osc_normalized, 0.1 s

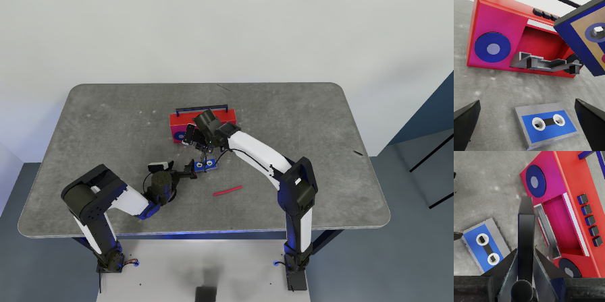R 384 17 170, 50 31 -81, 86 -29 42, 12. L 340 97 92, 91 -29 -29, -17 -91 39, 87. Camera -199 -42 981, 56 -3 -83, -1 -100 3

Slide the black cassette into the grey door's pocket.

[0.035, -0.003, -0.004, -0.073, -0.042, 0.078, 1.00, 0.033, 0.028, -0.031, 0.089, 0.003, 0.066, -1.00]
